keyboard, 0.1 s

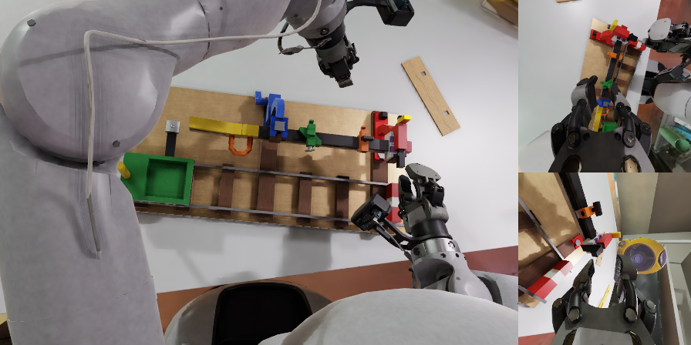R 382 719 184, -1 36 93, 22 -91 35, 36. L 223 613 319, 51 86 -10, 20 -23 -95, 22. Camera 868, 13 96 24, 99 -14 0

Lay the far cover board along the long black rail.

R> d17 w11 k5 e3 j3 z8 L> x1
